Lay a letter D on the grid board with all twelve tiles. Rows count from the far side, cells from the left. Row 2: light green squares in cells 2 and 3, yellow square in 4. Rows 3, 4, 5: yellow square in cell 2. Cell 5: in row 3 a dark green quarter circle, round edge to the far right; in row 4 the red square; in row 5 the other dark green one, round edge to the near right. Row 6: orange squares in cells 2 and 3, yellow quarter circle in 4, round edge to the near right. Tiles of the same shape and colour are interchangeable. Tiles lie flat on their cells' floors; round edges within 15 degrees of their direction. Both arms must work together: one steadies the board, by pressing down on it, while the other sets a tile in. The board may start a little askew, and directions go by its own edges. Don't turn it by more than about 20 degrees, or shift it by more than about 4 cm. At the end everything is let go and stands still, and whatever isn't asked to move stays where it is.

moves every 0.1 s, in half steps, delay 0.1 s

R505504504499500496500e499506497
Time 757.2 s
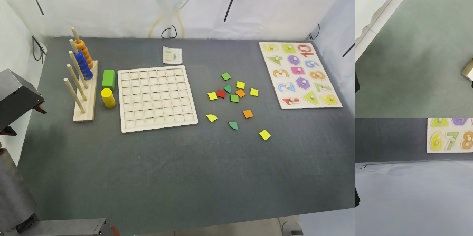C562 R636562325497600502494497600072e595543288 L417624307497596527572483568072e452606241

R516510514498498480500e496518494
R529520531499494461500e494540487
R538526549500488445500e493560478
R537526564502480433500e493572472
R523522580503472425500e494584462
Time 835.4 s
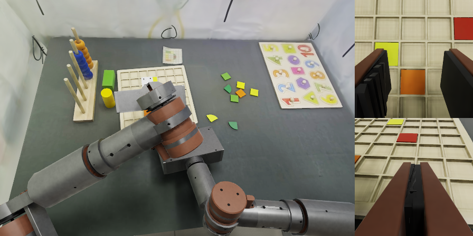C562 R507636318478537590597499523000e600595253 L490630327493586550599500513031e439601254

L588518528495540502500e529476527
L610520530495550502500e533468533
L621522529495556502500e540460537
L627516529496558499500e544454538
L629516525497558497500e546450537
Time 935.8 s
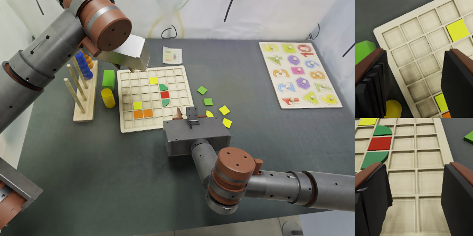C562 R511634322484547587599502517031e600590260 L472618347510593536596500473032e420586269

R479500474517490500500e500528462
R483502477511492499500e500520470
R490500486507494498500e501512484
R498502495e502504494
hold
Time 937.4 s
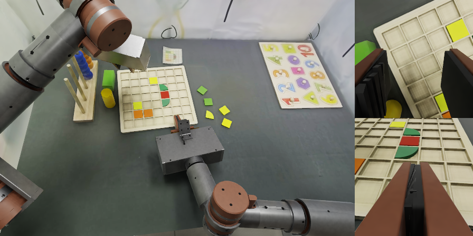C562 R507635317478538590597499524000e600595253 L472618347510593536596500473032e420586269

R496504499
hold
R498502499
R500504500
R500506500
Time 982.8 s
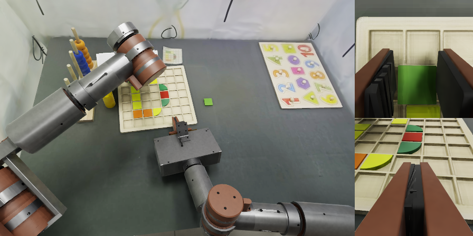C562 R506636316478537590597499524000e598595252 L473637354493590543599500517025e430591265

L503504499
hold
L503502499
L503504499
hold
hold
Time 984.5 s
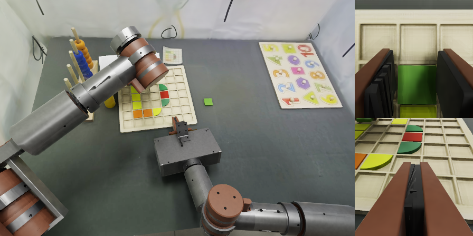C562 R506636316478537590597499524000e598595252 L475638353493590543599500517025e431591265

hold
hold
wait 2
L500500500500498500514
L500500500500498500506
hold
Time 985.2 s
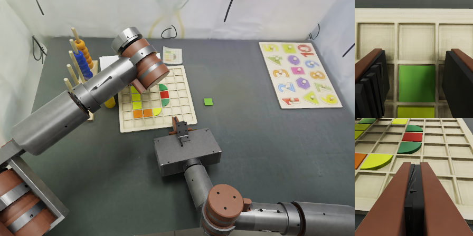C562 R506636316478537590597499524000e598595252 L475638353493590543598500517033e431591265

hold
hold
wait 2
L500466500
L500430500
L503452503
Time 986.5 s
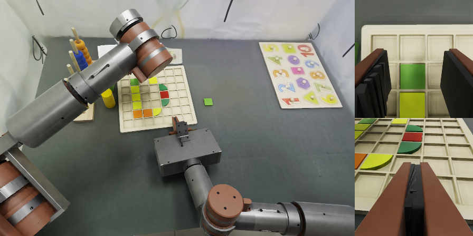C562 R506636316478537590597499524000e598595252 L476630353493590542599501514031e432588267

L534510495495524502500e508492507
L542510494493530502500e510490508
L549512492490536503500e513486511
L558514491490542503500e515484512
L563514488491546501500e517484512
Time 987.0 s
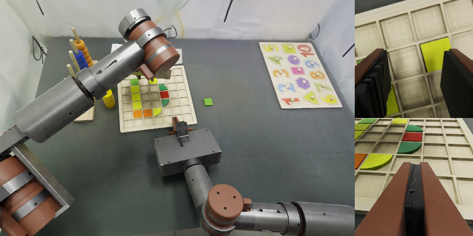C562 R506636316478537590597499524000e598595252 L488634351504593535598503482031e435586269

L565512484494548500500e515484512
L567510483494550500500e517482512
L570508480494552500500e521478514
L569504479497552497500e521478514
L567504479498552495500e519478513
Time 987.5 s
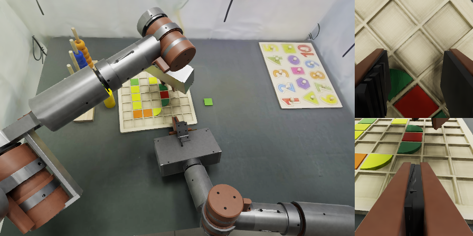C562 R506636316478537590597499524000e598595252 L507637346520595524578500437031e440581273

L565502478498552495500e521476514
L562498479499548496500e521476514
L560496480502544494500e519478511
L555494481503542492500e518480510
L549494481503540491500e514482509
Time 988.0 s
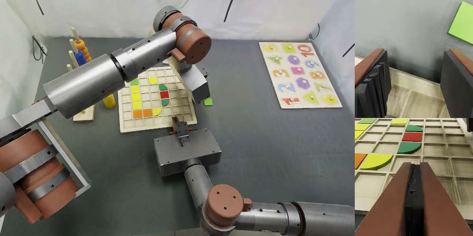C562 R506636316478537590597499524000e598595252 L524637340534593511541496409031e445575276

L544492483505536491500e514482509
L538492488505528493500e514482507
L533494490504524495500e514484507
L526494492504520495500e511488504
L518494496503514497500e506492502
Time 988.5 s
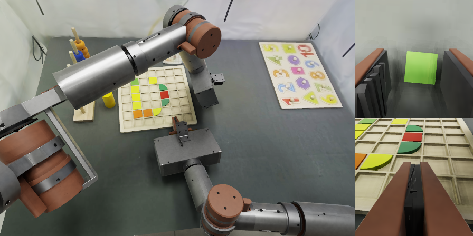C562 R506636316478537590597499524000e598595252 L534635336543590505514499401031e448571278

L510496497503506499500e504496501
L503498499e498500499
hold
hold
hold
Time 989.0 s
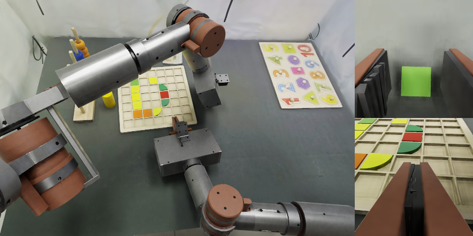C562 R506636316478537590597499524000e598595252 L536634336543590505511500401031e449570278

hold
L500508500500502500500e503500499
L496526501500504500500e505504498
L496530501e504506495
L498514499e503504497
L501502498
hold
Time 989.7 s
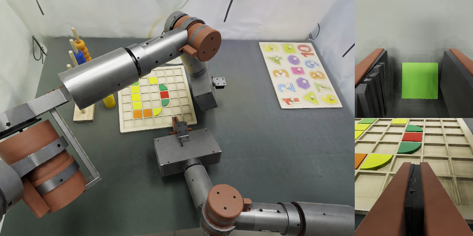C562 R506636316478537590597499524000e598595252 L535639337543590504510500400031e449571278

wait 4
L503500497
hold
L500502500
L500504500
L500504500
L500504500
hold
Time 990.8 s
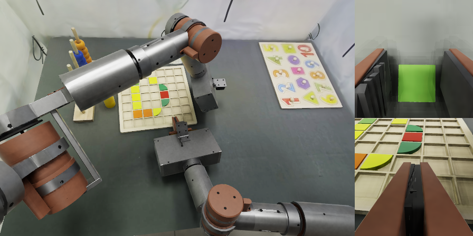C562 R506636316478537590597499524000e598595252 L535639336543590504510500400031e450571277

L500502500
L500504500
L500504500
L500504500
L500504500
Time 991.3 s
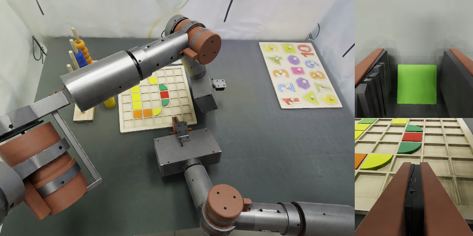C562 R506636316478537590597499524000e598595252 L535640336543590504510500400031e450571277

L500504500
L500500500
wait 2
L499498497
L497496497
hold
L500500500500500500489
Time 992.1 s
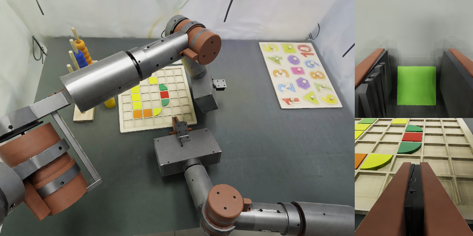C562 R506636316478537590597499524000e598595252 L535640336544590505509501400030e450572277

L500502500500500500490
hold
hold
hold
L500464500500500500506
L500430500
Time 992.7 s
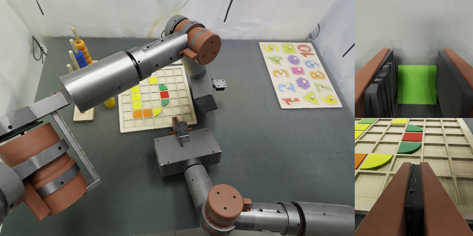C562 R506636316478537590597499524000e598595252 L535638335543590504509500400024e449571277

L501454503
L501488503
hold
hold
L469504515500498500500e485504501
L396512549498494499500e447514501
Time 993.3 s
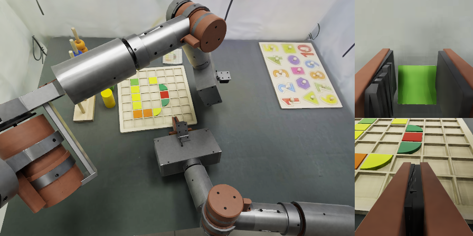C562 R506636316478537590597499524000e598595252 L533632337543590504509500400024e444570278

L316518578498492499500e410520496
L273518582498488499500e393520492
L283512565500488500500e398516488
L353504538502492501500e432508489
L442500516e474504495
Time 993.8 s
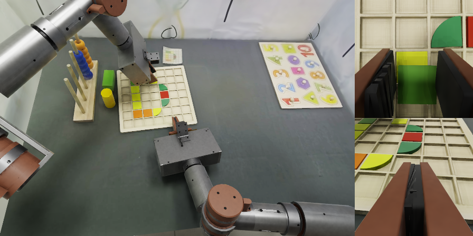C562 R506636316478537590597499524000e598595252 L483635354543590508518500402024e425573277

L490500503
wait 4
L501502498
L503504499
L503504499
L503504497
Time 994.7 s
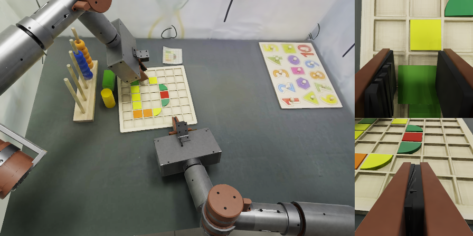C562 R506636316478537590597499524000e598595252 L482635354543590508518500402024e423574276

L503504497
L503504499
L503504499
L501504498
L501502496
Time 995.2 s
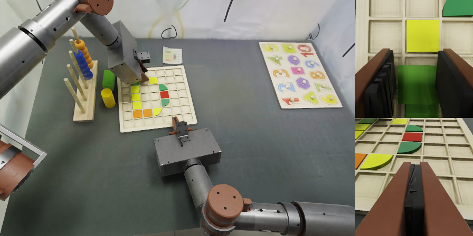C562 R506636316478537590597499524000e598595252 L483637353543590507517500402024e423575276

L503502497
L503504499
L503504499
hold
hold
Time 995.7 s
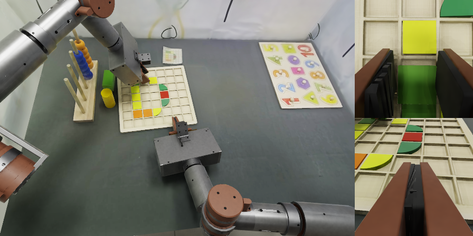C562 R506636316478537590597499524000e598595252 L483637353543590507517500402024e423575276

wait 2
L500502500
L502504501
L503504499
L503504499
L503504499
L502504501
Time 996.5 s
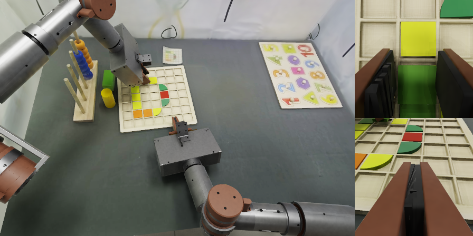C562 R506636316478537590597499524000e598595252 L484638353543590508517500402024e424576276

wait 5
L502498501
L502494501
L500496500
hold
hold
hold
L500500500500500500514
L500500500500500500506
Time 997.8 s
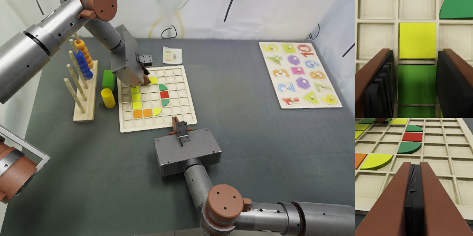C562 R506636316478537590597499524000e598595252 L484638353543590508518500402034e424576276

hold
hold
hold
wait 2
L500464500
L500430500
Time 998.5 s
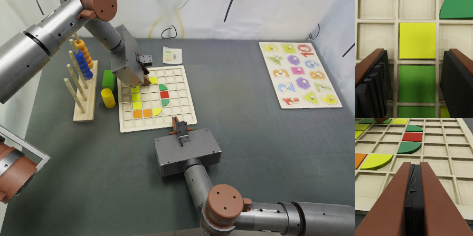C562 R506636316478537590597499524000e598595252 L485636352543590507517499402031e424575276

L501454504
L501488503
hold
hold
R500488500 L498482499500500500540
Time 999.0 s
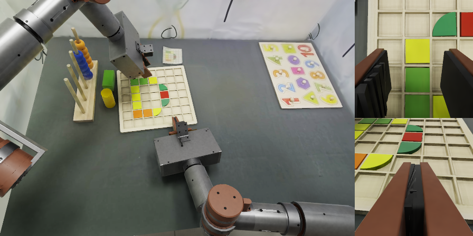C562 R506636316478537590597499524000e599595252 L485629353543590508517501401031e422573277

R500472500 L498462499500500500540
R512458496500500500540 L501440484500500500520
R528450493500500500540 L504424465
R530450493502500501540 L503424461
R530452493502500501532 L503422461
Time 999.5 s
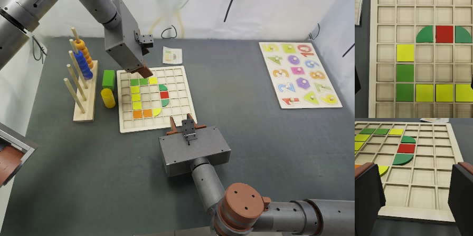C562 R511627314478538590597499524053e604596255 L486613346542590507517500401071e420571277

R530450491500498500518 L502424458
R530450491 L501424460
R518472498 L501456479
R504492501 L501488496
hold
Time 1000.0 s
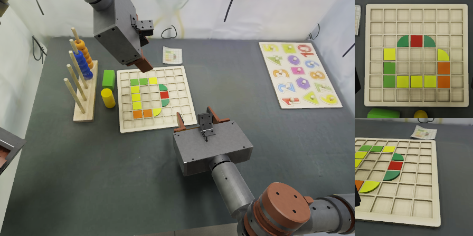C562 R516618313478538590597499524071e609597259 L486599339543590507517500401071e418571278

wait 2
L506494502e517504500
L516484503e549514500
L519482500e553514499
L513490498e526508498
L507498498
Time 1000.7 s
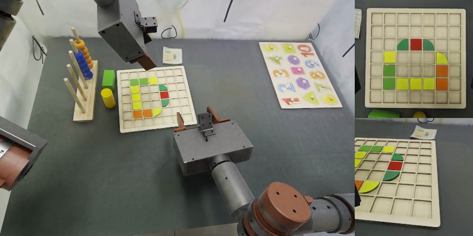C562 R516618313478538590597499524071e609596259 L489597339543590507517500401071e424572277

hold
hold
hold
hold
hold
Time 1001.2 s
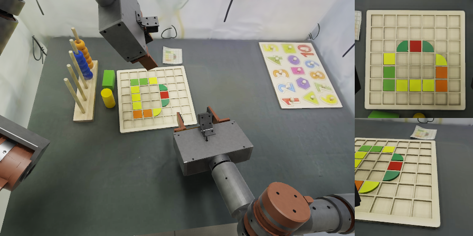C562 R516618313478538590597499524071e609596259 L489597339543590507517500401071e425572277

hold
hold
hold
hold
hold
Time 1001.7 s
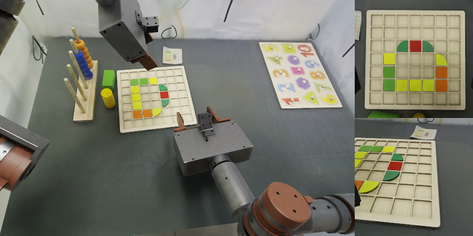C562 R516618313478538590597499524071e609596259 L489597339543590507517500401071e425572277

hold
hold
hold
hold
hold
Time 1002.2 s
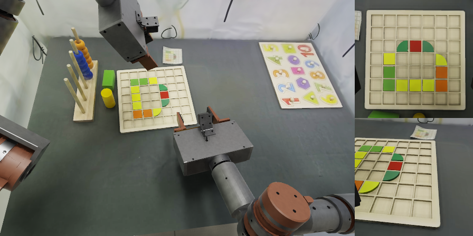C562 R516618313478538590597499524071e609596259 L489597339543590507517500401071e425572277

done
